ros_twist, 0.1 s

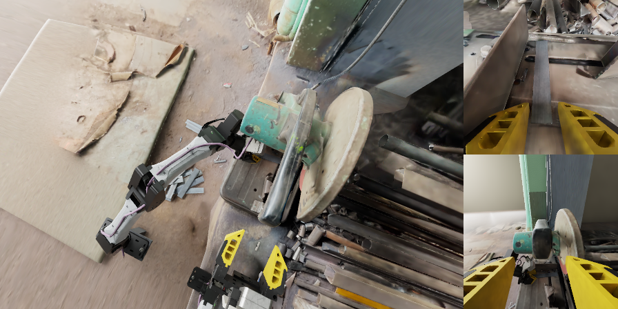R 257 -202 596, 100 0 2, 0 -100 -1, 62. L 517 -147 225, 10 -85 -52, -99 -12 1, 34. Camera 302 -130 981, 22 10 -97, 42 -91 0

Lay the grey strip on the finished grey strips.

right_twist: {linear: {x: 0.000, y: 0.000, z: 0.000}, angular: {x: 0.00, y: 0.00, z: 0.00}}
right_gripper: {position: 0.062}
left_twist: {linear: {x: -0.001, y: -0.007, z: -0.034}, angular: {x: 0.00, y: 0.00, z: 0.00}}
left_gripper: {position: 0.034}
